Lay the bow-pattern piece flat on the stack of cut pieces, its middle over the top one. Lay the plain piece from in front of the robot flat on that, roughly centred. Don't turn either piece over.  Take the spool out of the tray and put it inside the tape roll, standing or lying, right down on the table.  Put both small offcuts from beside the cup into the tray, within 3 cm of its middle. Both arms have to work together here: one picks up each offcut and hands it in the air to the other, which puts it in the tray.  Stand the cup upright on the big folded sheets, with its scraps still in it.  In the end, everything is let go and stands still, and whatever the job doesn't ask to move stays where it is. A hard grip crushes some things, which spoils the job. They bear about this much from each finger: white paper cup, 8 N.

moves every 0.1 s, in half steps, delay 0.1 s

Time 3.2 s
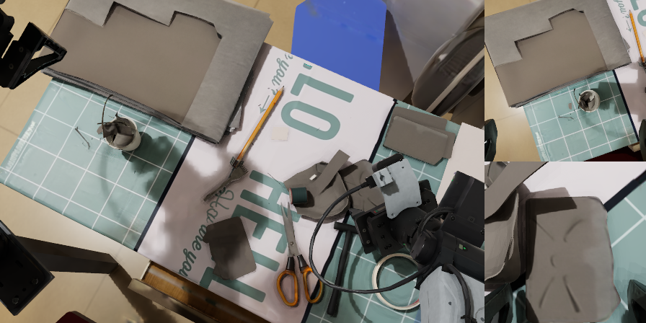C577 R555704282475584548590502544081 L443631320535588533571499430098

hold
R508502497501498497500
R513506491501496497500
R513516491
R509526492
R499526496
R496522498
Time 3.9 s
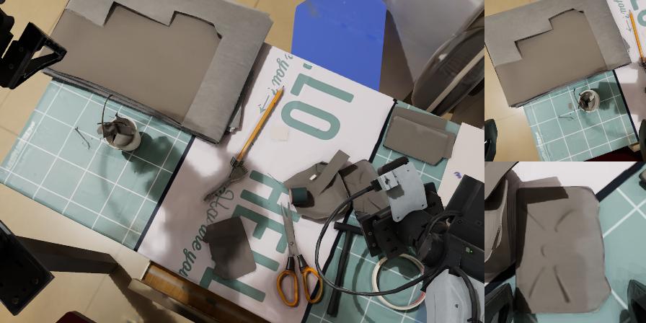C577 R557705281476585547590501544081 L443631320535588533571499430098

R496514501501498502495
R496512498498498501495
R496512498498498501490
R496512498498500501490
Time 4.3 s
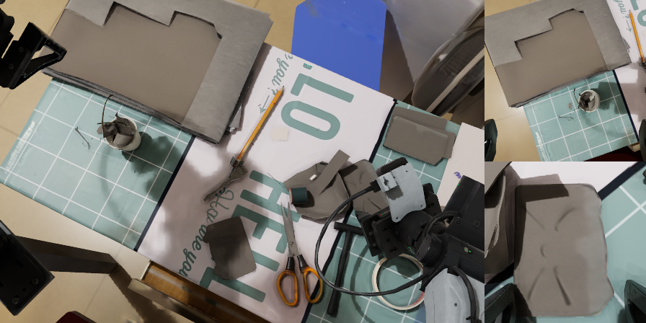C577 R557706281476584548589500545074 L443631320535588533571499430098

R496512498498500501490
R495512496498500501490
R497512495498500501490
R497512495497500499490
